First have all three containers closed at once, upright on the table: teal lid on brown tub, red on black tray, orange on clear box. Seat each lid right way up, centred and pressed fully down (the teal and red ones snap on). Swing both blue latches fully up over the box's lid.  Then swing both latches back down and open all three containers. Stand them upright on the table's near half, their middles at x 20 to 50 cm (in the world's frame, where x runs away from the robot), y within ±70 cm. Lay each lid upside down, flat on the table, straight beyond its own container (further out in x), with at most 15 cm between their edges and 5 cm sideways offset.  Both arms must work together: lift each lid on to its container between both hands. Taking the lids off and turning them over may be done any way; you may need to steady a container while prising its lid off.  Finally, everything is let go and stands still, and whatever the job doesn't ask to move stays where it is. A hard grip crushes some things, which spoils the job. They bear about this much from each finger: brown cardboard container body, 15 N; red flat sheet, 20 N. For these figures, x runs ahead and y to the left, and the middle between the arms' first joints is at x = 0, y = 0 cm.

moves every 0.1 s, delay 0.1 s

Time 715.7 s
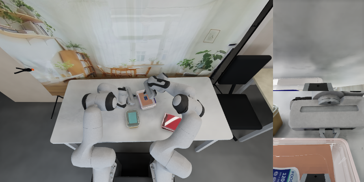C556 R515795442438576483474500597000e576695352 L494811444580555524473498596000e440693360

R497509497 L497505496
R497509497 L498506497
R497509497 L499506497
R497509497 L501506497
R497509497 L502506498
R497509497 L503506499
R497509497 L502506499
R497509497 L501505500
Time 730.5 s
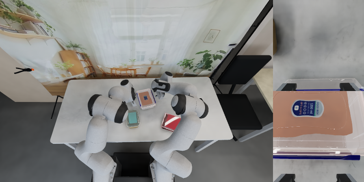C556 R542795441470595493476500597048e573682346 L492794424526597503480502598049e460669336

R508499493502502491500 L499508508502496505500
R507500494502502492500 L499510508502496504500
R506500494501502493500 L499510509502496504500
R505498495501502494500 L499509510503496504500
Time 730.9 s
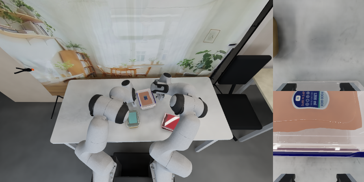C556 R544798439476597494476500597048e571681346 L493795423523597502479503598049e461670336

R505495496501502495500 L498507511503497504500
R505493497501502496500 L498506511503497504500
R505492497501502496500 L498505512503496503500
R505491497501502496500 L499504512503496503500
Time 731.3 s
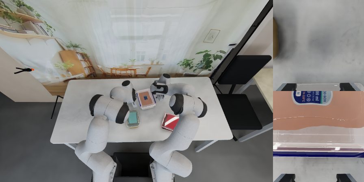C556 R544800439478597495476500597048e571681346 L492796422522598501480503598049e461670336

R504491497500502496500 L499504512503496503500
R504491497500502496500 L499504512503497503500
R504491498500502496500 L499504512503497503500
R504491498500502496500 L499504512503497503500
R504491498500502497500 L499504512503497503500
R504491498500502497500 L499504512503497503500
R505491498500502497500 L500504511503497502500
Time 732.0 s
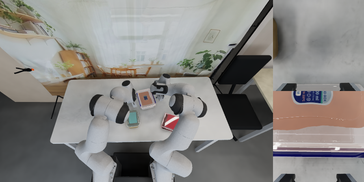C556 R544800439478597495476500597048e570681346 L492796423521598502479503598049e462670336

R504491498500502497500 L501504509502498502500
R504491498500502497500 L501503507
R504491498500502497500 L501501505
R504491498500502497500 L501500505
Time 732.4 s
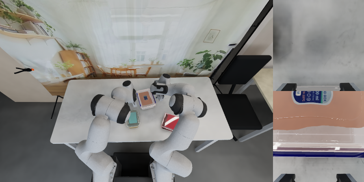C556 R544800439478597495476500597048e570681346 L492797424519598504477501597049e463671337

R504491498500502497500 L500500504
R504492497500501497500 L500500504
R503494497 L500500504
R502497497 L500500503
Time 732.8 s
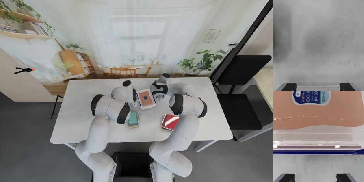C556 R544798439480598496477500597048e570680346 L492797424519598504477501597049e463671337

R501499497 L501500503
R501501498 L501500503
R501501498 L500500503
L500500503
L500500503
L500500503
R499508499 L502508504
R498515499 L504515505
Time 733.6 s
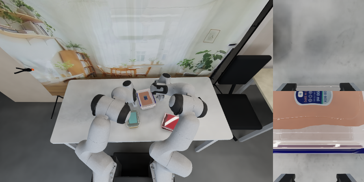C556 R545797438481598495477500597048e570680345 L492797424519598504477500597049e463672337

R494517499 L507518505
R490518500 L511517505
R485514501 L517511506
R481511500 L522506507
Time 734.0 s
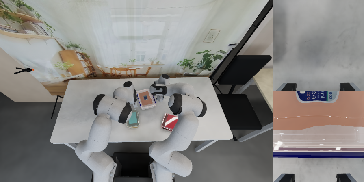C556 R544800437482598494477502597048e569680346 L493802425518598504477500597049e465674339

R481508500 L522502507
R482506500 L521500507
R484505500 L518500506
R485503500 L516500505
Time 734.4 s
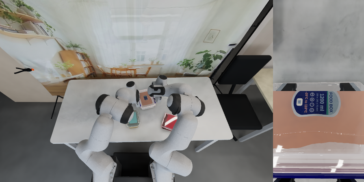C556 R539801436482598494477502597048e567680347 L499802427518598505477499597049e467676340

R483503499 L517499505
R479503498 L521499505
R478503497 L521499505
R478503497 L521499504
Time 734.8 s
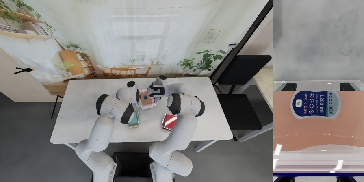C556 R539801436483598495477501597048e567680347 L499802427517598506477499597049e468677340

R478499496 L521495503
R478496496 L520492503
R478487496 L520484503
R478480496 L520475503499500497500
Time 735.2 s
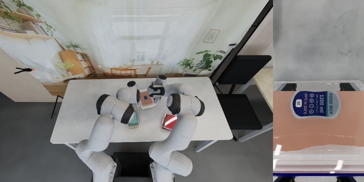C556 R539801437483598495477501597048e567680347 L499802428517598506477498597049e468677340

R478474495 L520468502499500497500
R477471493499500503500 L519462500499500496500
R477478491498500504500 L519467498499500496500
R477487490497500504500 L519473497498500496500
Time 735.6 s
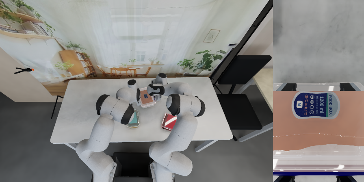C556 R539794438485599498477499597048e565677344 L500798429516598506477498597049e468676338

R477495489497500505500 L519480495498500496500
R476500489497500505500 L518484495498500496500
R476501490497500506500 L518485495499500496500
R476501490497500506500 L518485496499500496500
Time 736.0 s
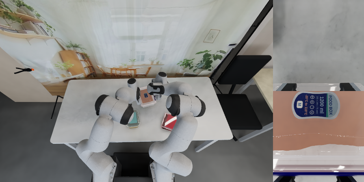C556 R539792438486599498478499597048e565675343 L500796429516598506477498597049e467674337

R476501491497500506500 L518485496499500496500
R476501491497500506500 L518485496499500496500
R474488490497501506500 L514470496499500496500
R472476489497501506500 L509455495499501496500
R463468482497503505500 L499446490499503496500
R456465475497505505500 L491443484499505496500
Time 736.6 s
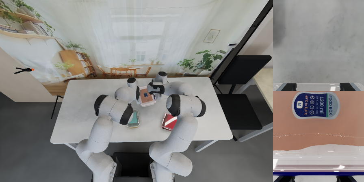C556 R538789438485599498479498598048e564673342 L499792430516599505478498598049e466673336

R448472466497506504500 L482451477499506496500
R443479461497507504500 L478461471499508496500
R446487462497506504500 L481471471499508495500
R444493463498505504500 L480478470499507495500
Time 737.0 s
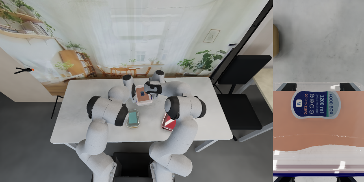C556 R531781434484599499484499599048e561668336 L491783428515599505481498598049e461666331

R442496464498505504500 L479482471499507495500
R442498466499505504500 L478484472500507496500
R440498467499504504500 L477485472500507496500
R439498467499504503500 L476485471501507496500
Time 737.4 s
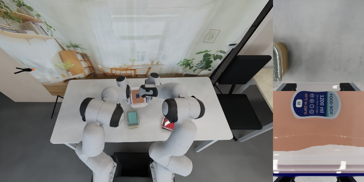C556 R520779425484599498489500599048e556663332 L479781421516599503486500599049e455661327

R440498468500504503500 L477486472501506495500
R439498468500504504500 L476486472501506495500
R439498468500505504500 L476486471502506496500
R441498469500505504500 L478487472502507496500
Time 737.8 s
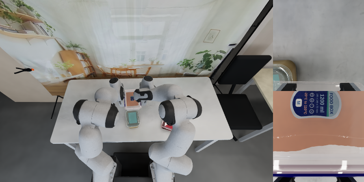C556 R506779417484599499494500600048e551661329 L465780415516599500491501600049e448657323

R441498470500505504500 L478487472502507496500
R440497470500504504500 L478488471502507496500
R441497471500504504500 L478488472502506496500
R440497471500504504500 L478489471502506496500
